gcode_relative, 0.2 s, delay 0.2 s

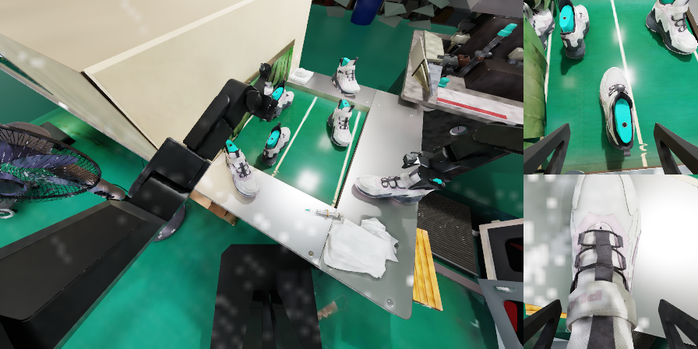R 487 -537 127, 4 12 -99, 98 -20 2, 91. L 691 12 269, 59 -42 -69, -57 -82 1, 79. Base. Camera 219 25 616, 49 0 -87, 0 -100 0

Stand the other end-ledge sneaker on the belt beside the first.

T1 G91 G1 X-2.1 Y-2.1 Z-1.5 A-0.6 B0.5 C0.4 S92.6
T2 G91 G1 X4.8 Y10.0 Z27.7 A-1.3 B-2.0 C-0.7 S79.5
